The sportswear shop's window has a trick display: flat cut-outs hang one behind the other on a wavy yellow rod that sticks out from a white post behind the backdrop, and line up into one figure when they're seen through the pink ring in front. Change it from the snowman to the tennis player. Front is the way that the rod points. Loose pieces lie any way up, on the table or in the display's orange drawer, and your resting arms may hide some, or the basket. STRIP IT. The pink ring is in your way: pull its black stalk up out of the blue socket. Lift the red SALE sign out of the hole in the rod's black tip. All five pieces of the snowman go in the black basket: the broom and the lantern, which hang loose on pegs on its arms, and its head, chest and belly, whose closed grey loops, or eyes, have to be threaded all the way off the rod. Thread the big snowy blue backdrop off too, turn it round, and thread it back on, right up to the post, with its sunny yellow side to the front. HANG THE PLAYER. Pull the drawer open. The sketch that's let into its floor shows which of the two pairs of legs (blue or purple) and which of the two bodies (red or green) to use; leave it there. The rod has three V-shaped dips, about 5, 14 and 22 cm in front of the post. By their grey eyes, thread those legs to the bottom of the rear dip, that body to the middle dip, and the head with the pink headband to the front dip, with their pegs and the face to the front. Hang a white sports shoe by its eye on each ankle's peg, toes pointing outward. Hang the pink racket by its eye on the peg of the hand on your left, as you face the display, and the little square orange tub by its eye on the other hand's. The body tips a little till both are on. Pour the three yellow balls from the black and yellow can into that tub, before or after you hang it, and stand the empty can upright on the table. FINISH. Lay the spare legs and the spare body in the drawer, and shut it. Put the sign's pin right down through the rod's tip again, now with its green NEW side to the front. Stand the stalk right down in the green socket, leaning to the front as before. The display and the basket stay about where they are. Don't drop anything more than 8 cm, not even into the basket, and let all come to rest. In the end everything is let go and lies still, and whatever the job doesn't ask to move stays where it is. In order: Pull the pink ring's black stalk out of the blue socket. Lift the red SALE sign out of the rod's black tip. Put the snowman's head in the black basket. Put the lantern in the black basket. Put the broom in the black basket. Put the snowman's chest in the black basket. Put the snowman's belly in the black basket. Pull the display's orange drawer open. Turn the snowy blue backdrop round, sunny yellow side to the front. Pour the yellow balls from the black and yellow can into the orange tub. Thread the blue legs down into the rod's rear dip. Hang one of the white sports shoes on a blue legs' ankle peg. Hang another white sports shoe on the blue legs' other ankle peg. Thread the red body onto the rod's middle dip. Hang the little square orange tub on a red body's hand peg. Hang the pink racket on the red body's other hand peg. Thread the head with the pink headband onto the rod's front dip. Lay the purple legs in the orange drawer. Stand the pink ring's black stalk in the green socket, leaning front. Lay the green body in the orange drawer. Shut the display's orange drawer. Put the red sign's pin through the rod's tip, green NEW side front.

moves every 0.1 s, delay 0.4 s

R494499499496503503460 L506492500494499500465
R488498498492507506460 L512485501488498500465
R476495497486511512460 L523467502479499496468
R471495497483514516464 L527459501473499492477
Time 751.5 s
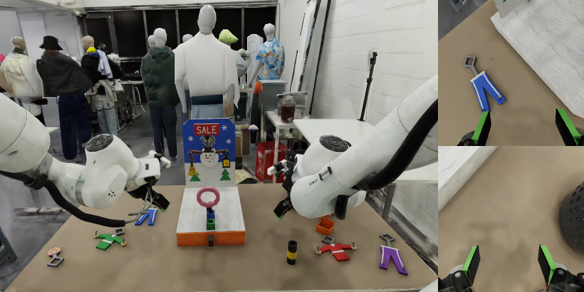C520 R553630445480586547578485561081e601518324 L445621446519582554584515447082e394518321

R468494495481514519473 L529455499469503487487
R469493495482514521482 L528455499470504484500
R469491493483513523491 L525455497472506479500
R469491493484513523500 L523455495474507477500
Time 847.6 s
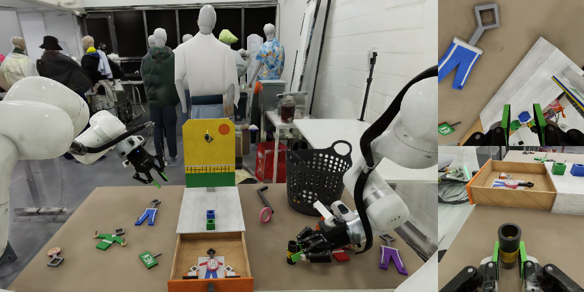C520 R550644410407534484483500599027e603522352 L442620480557582494565459563031e401531369

L483519497515519520500
L483518498515519519500
L485517498514519519500
L487513498510514514500
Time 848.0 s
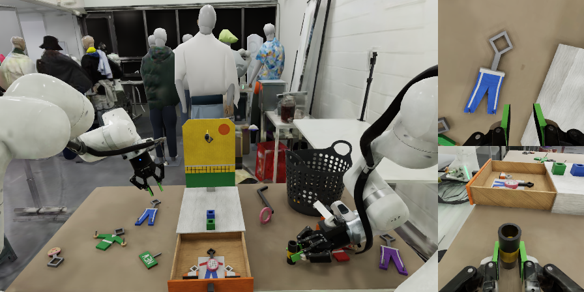C520 R550644410407534484483500599027e603522352 L436628478529596503590471533031e404528363

L491508499507509509500
L495503499504505504500
L497501499
hold
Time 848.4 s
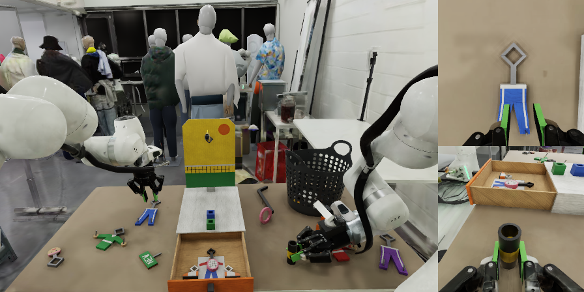C520 R550644410407534484483500599027e603522352 L430635477506598517600494502031e405527360

hold
hold
hold
hold
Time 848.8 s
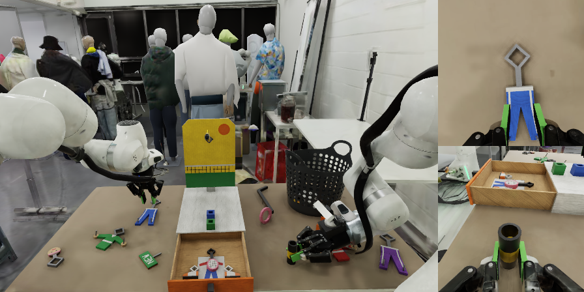C520 R550644410407534484483500599027e603522352 L428637477501598522600500496031e405526359

hold
R500487500 L500506500500500500536
R500474500 L500512500500500500536
R504471505495507498490 L500517502500500500533
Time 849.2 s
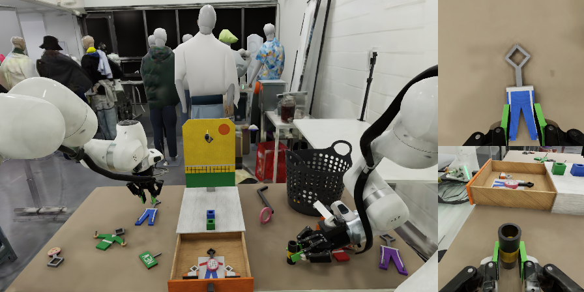C520 R550644410407534484483500599027e603521351 L428637477501598522600500496031e405526359

R508479509489515496490 L501517503500500499524
R511494514484523495490 L501516504500500499516
R511500517482527495490 L500517503500500500507
R513503519482528495490 L501518503
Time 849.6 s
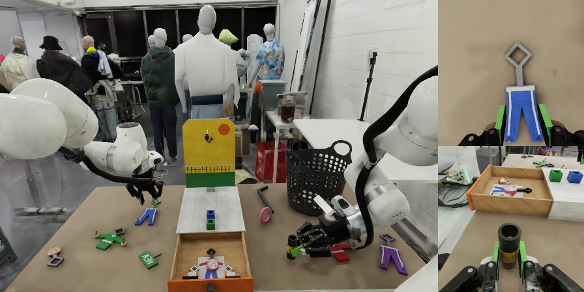C520 R550638412407534486485501599027e603520346 L428639477501598522600500496046e405527359

R513503518482528495490 L502517503
R515501517481528496490 L501510503
R515501516482528497490 L500503502
R516501514483528498490
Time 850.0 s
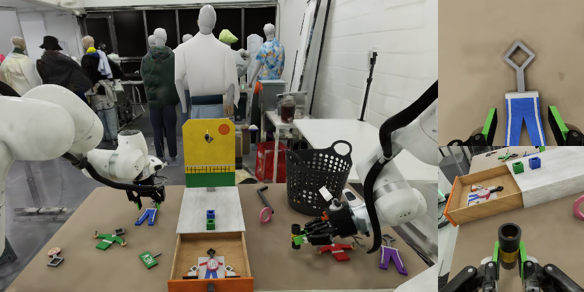C520 R555635418409540508519524595027e604518333 L428646478501598521600500496066e407528363

R517502514483529498490
R517502512483530499490
R518500511484531500490
R518501507485530500490
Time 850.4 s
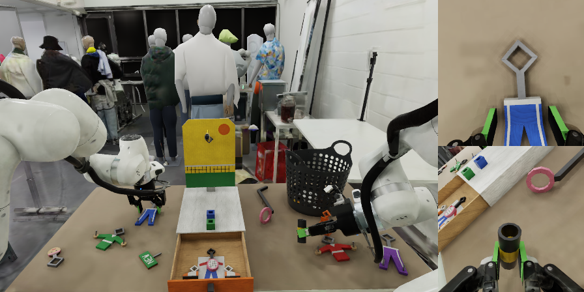C520 R562636426419550532556546569027e603518322 L427650478500598522600501496066e408530365

R519501506486529500490
R514501503489522500490
R510501502493515499490
R505500501497507500490
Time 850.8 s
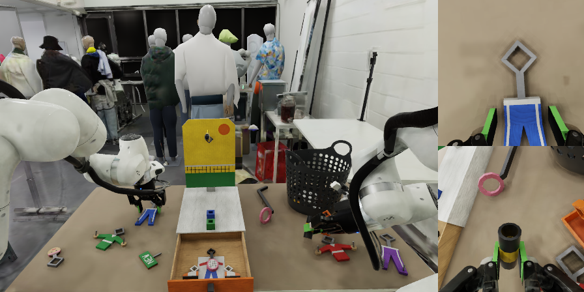C520 R570637431439561551578558526027e602518315 L428649478501598522600500496066e408530365

hold
hold
hold
hold
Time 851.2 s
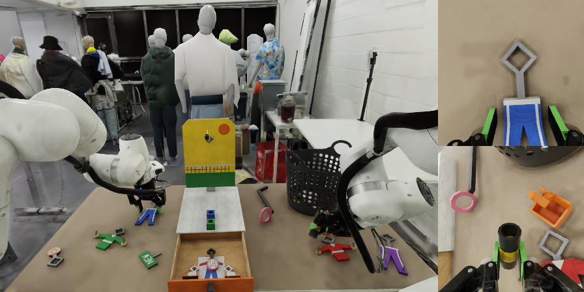C520 R575638433454568557581559495027e601519313 L428649478501598522600500496066e408530365

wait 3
R501501501495501505490 L500500500500500500460
R501504503490501509490 L500500500500500500460
R504507504486501513490 L501500500500500500460
R505508506484501515490 L500500500500500500460
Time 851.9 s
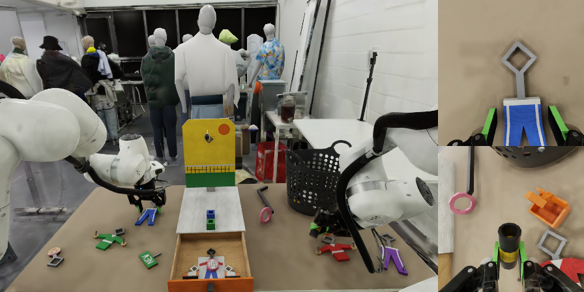C520 R575638433455568557581559494027e601519313 L428649478501598522600500496066e408530365

R504506505484501515490 L500500500500500500460
R504504505485500514490 L500500500500500500460
R503502504486500513490 L500500500500500500460
R504501504486500512490
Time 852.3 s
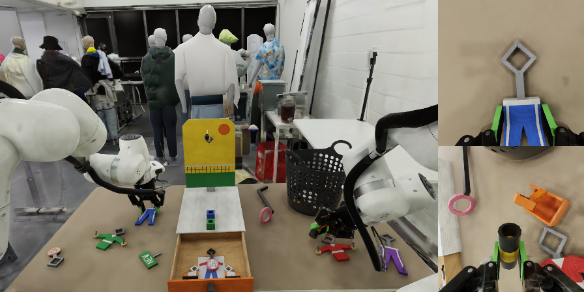C520 R576639434448569550573566485027e601518317 L428649478501598522600500496049e408530365

R504500504488500510490
R502499503490499509490
R502498501491499509490
R503497501491499508490
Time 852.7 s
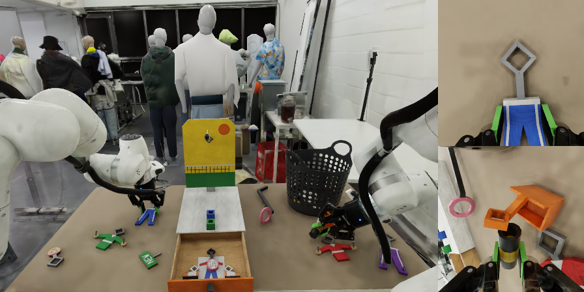C520 R577641435432565534556576466027e603518329 L428649478501598522600500496049e408530365

R502496502492500507490
R501497502492500507490
R501497501492500508490
R502498501492499508490
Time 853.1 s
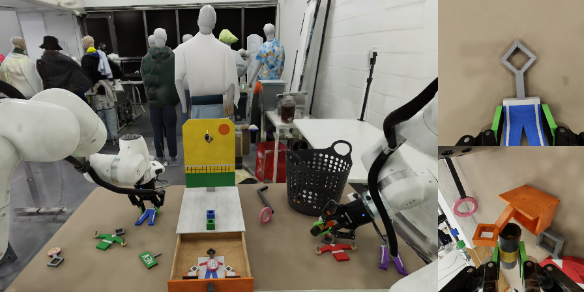C520 R578640436424560525546577455027e605518337 L428649478501598522600500496049e408530365

R502497501493499506490
R501498501493500505490
R501499501496500503490
hold
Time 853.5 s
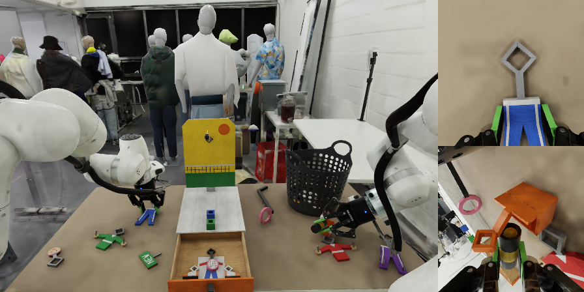C520 R578638436417553518537576446027e606519343 L428649478501598522600500496049e408530365

hold
R500500499
hold
hold
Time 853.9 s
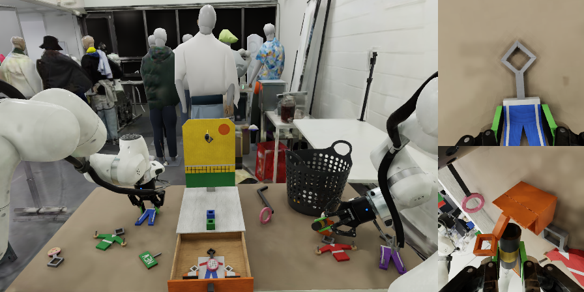C520 R578637437414549515533574441026e607520347 L428649478501598522600500496049e408530365

hold
hold
L500488500
L500477500
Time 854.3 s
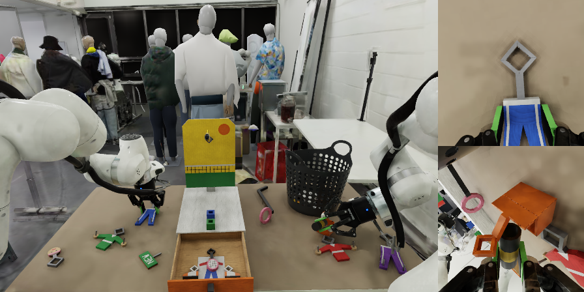C520 R579638437414549514533574441026e607521348 L428649478501598522600500496049e407530365

L503468487499500501490
L505469475498499503490
L513476456498499506490
L516480445498500508490
L518481438499499510490
L518478441500499511490
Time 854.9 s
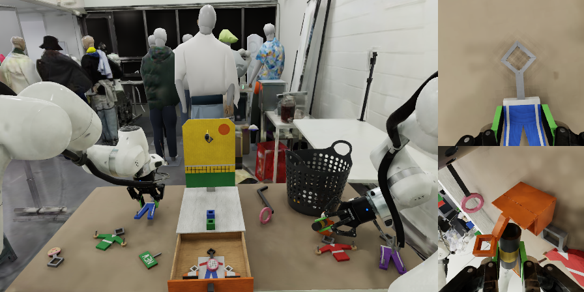C520 R579637437414549514533574441026e607521348 L429641476500598521600500496049e406527359

L520476444502499513490
L522475445504499513490
L523473447508498515490
L523471449511498515490
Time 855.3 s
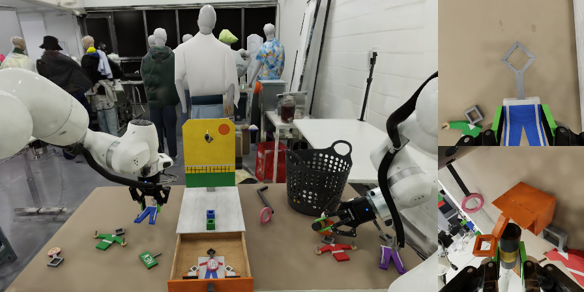C520 R579637437414549514533574441026e607521348 L437632454489598517599512496049e401521343

L526469453517499515490
L528468455521499514490
L529465460527500512490
L530464465530501510490
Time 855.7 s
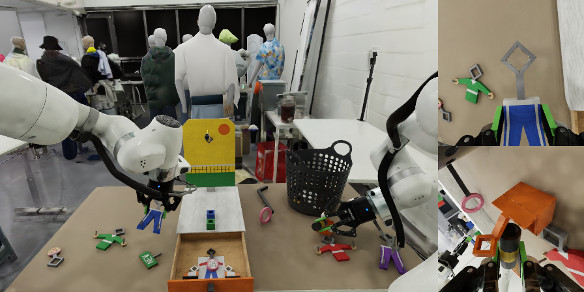C520 R579637437414549514533574441026e607521348 L447621432470592524595531498049e397518328

L529465474533503506490
L527468480533505502490
L525469489532507498490
L524470493532508496490
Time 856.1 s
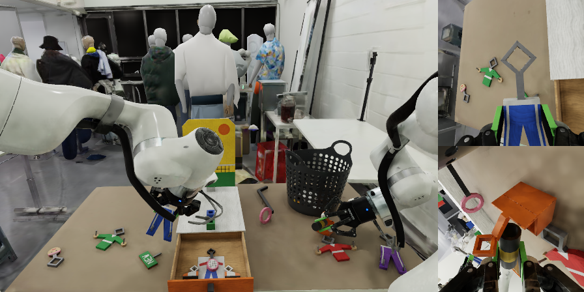C520 R579637437414549514533574441026e607521348 L458609416455577546588546509049e395519318

L524470499532510494490
L524472502531511492490
L523474510528513490490
L524473514527515489490
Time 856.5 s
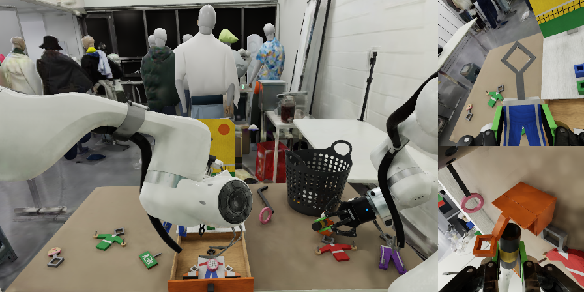C520 R579637437414549514533574441026e607521348 L472593407458541581588540525049e396520311

L523476519525516489490
L521479521523516489490
L516485518516513492490
L511489513510509495490
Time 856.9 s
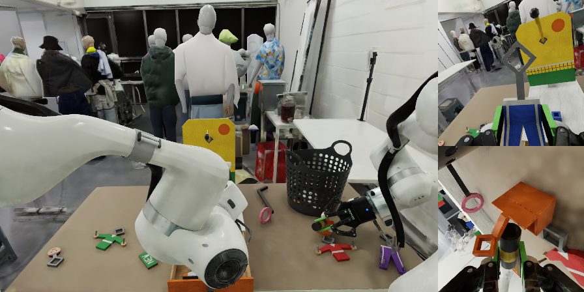C520 R579637437414549514533574441026e607521348 L483581409476506597596518523049e397520308

L505494504504504497490
L502498501
hold
hold
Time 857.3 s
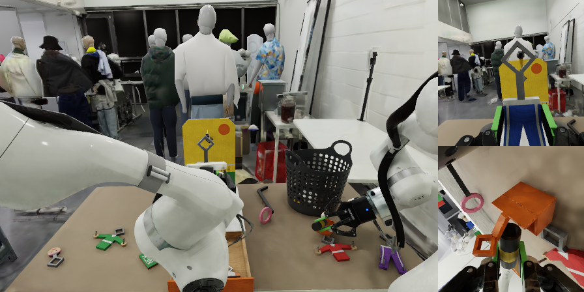C520 R579637437414549514533574441026e607521348 L490573416494480598600501507049e400520310

hold
R500502499506500494490 L500500507
R499504499511500489490 L500500514499501500490
R496505497516501484490 L499500525
R495506496518501482490 L500500530
R496504495521501479490 L501500533
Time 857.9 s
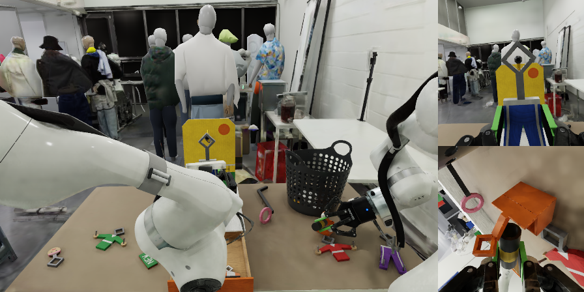C520 R579638437415550515534574442026e607520346 L491572417495478597600499505049e401520311

R493499494522501478490 L502501535
R493496494522501478490 L501503527
R493498494522501478490 L501508518
R491499498515499482490 L502509510
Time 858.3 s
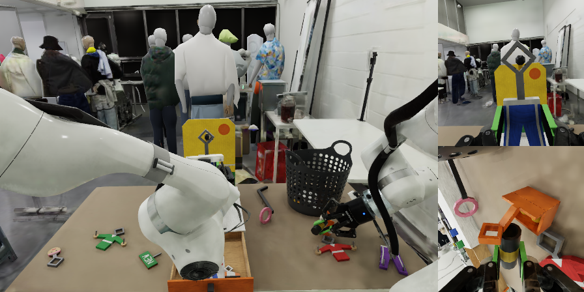C520 R578639436428563528552576461026e604518333 L490572427496479598600500504049e402519314

R488501502507498485490 L501507511
R486501507500498488490 L500497516
R485502509497499488490 L500489520
R482503511492499488490 L501496522
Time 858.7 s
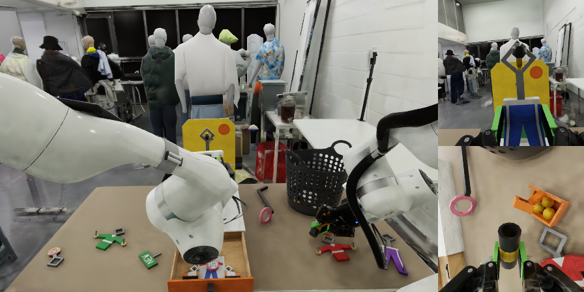C520 R575638434448570549574566484026e602518317 L490575437496479598600500504049e406519321

R481503514489500489490 L501510523
R482503516489501488490 L500522526
R484502516490502486490 L500520530
R485499516493504483490 L501517529
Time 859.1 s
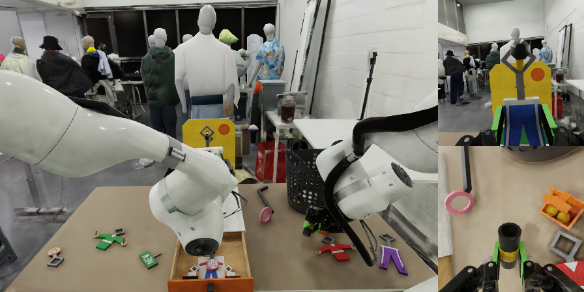C520 R570638435459576550584554488026e600518317 L490574442496479598600499504049e407519325

R487497517494505481490 L502515525
R492495517501507479490 L501502521
R495493518506507478490 L500489520
R501493515513507478490 L501493520
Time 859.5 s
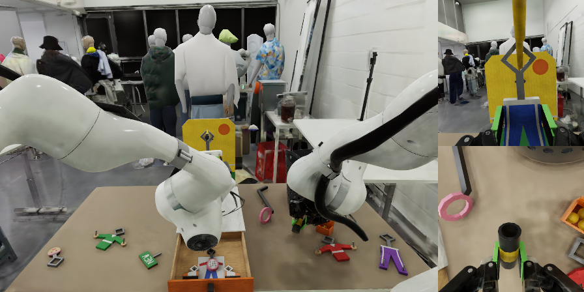C520 R562639441476589538592534480026e592518324 L489581455496479598600500504049e411521336

R504493512516508479490 L501507519
R508493510521507481490 L500519522
R509494509525506483490 L500518527
R511496507527503487490e421561462 L501516529
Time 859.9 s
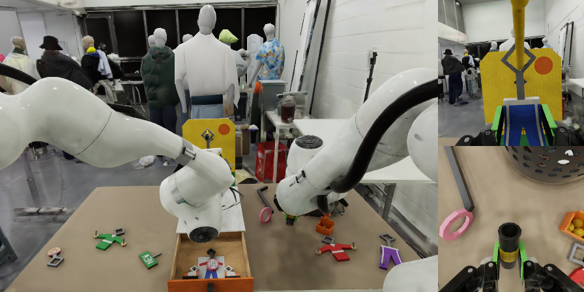C520 R559636448505590543596508473026e580521324 L489581464496479598600499504049e413522343

R511498506528501490490e426577466 L501517528
R508500506526498494490 L502515523
R508503506525496495490 L501513520
R505517504516497498490 L501508511
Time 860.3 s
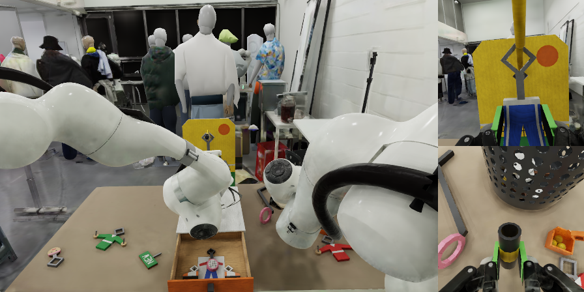C520 R562632452531568567593494464026e554536311 L488588473496479598600500504049e415525352

R503528502508498499490 L501506503
R498527501 L501502498
R498517502
R500513501
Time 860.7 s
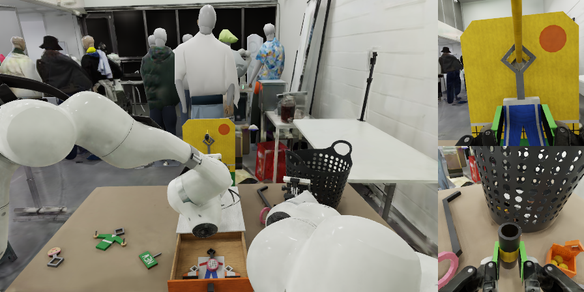C520 R566632454533537587593499465026e531568300 L488594482496479598600500504049e417530360

R500513501
R500508501
R499505501
R499502500
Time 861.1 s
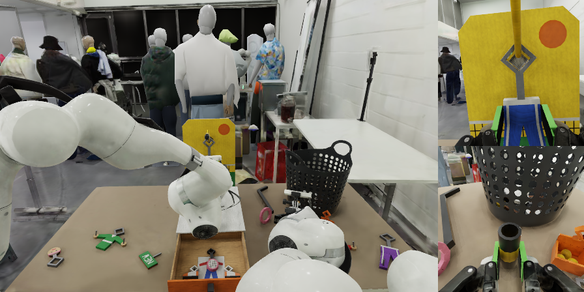C520 R566641454533533588594500465026e526583301 L488595483496479598600500504049e418530361

hold
hold
hold
hold
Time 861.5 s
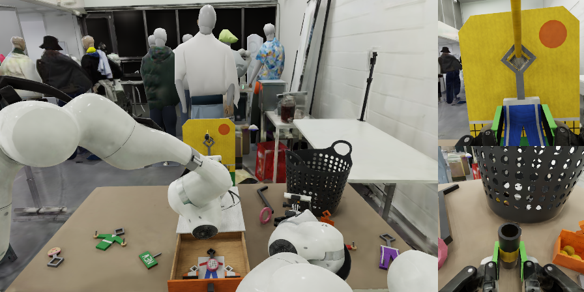C520 R566643454532533589594500466026e525585301 L488595483496479598600500504049e418530361

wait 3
L500500500501500500517
L500500500501500500517
L500500500500500500517
L501501501500500500511
L501503488
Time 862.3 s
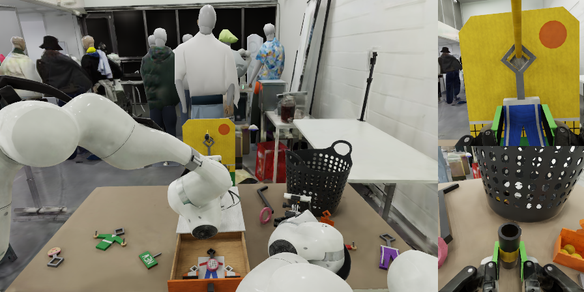C520 R566644454532534588594500466026e525585301 L488595482496479598600500504049e418530361

L501506476
L494502469500498510500
L487496474500497519500
L479489486500496526500
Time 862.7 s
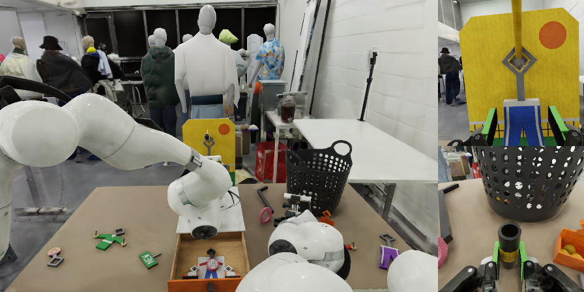C520 R566644454532534588594500466026e525584301 L488595482497479598600500503066e418530361

L478489491500495531500
L478488494500495533500
L479487493500495533500
L478487493500495533500
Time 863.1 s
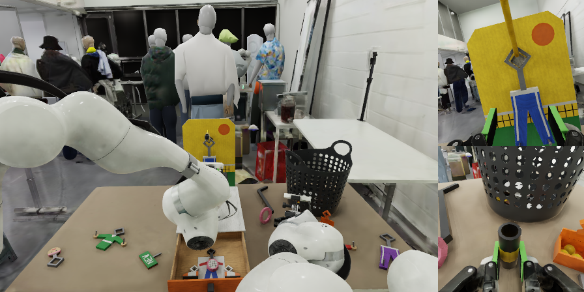C520 R566644454532534588594500466026e525584301 L486595472498478598598519507066e416527354

L478487492500495533500
L478488491500496533500
L478487490500496533500
L478487490500496533500
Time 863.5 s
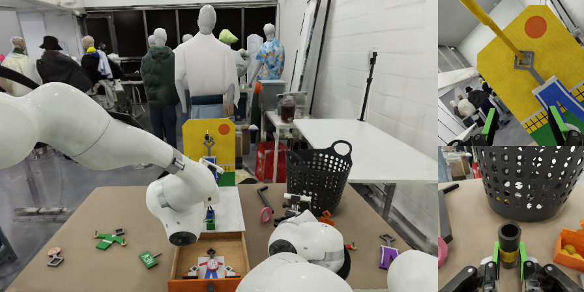C520 R566644454532534588594500466026e525584301 L478591470500478598581558513066e412523346

L479487490501495533500
L479487490501495533500
L479488490501496534500
L481488490500496533500
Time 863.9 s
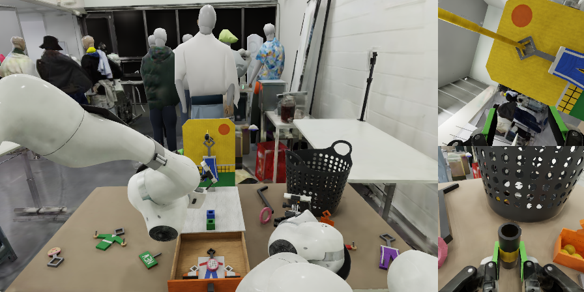C520 R566644454532534588594500466026e525584301 L468585466504480598537591517066e405519333

L481489490500496533500
L484490489501496533500
L483490489501496533500
L483491489501496533500
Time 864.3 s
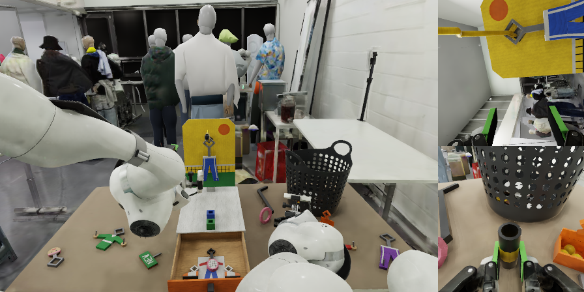C520 R566644454532534588594500466026e525584301 L461581462507482598493598519066e401519323

L485491490501496533500
L486493490501496533500
L488494491501497533500
L489495491501497533500
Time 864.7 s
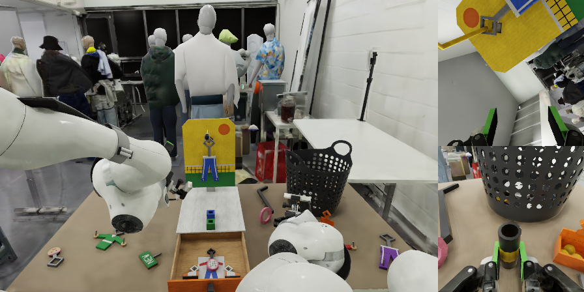C520 R566644454532534588594500466026e525584301 L452576457509486599441579516066e398520311

L489495492501497534500
L491497492501497534500
L491497493501497533500
L493499494501497533500
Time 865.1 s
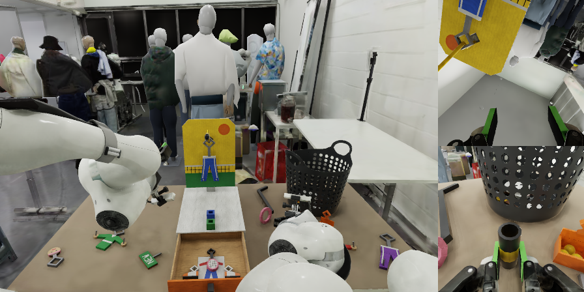C520 R566644454532534588594500466026e525584301 L447573454510490599410541513066e398522302

L494500495501497533500
L496502497501497533500
L496503498502498534500
L497504499502498534500
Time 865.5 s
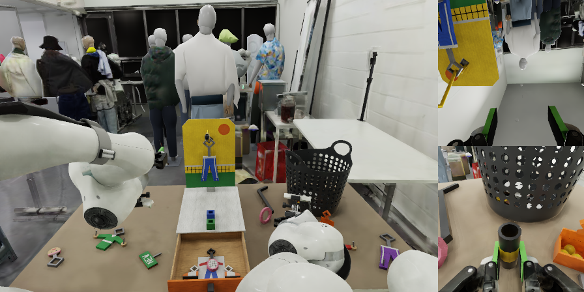C520 R566644454532534588594500466026e525584301 L444572451510494599400498509066e401524295

L497504500501498533500
L498505501501497533500
L499505503502498533500
L499508506502498533500
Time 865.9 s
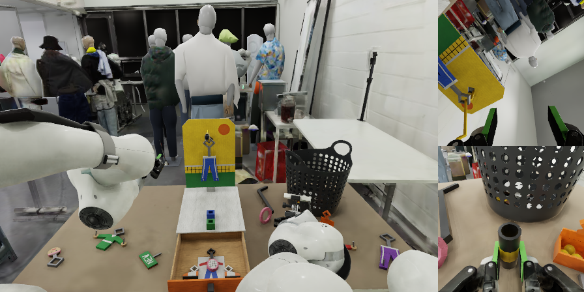C520 R566644454532534588594500466026e525584301 L442572450508497600417445505066e407527291

L500510507502498533500
L501510508502498534500
L501511508502498534500
L500511510503498533500
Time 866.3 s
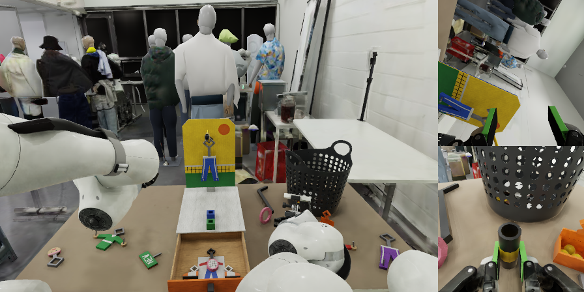C520 R566644454532534588594500466026e525584301 L441575450506499600453412502066e415529290

L500512512503497533500e520503512
L500514514504497533500e520502516
L500515515504497533500
L500516516504497533500
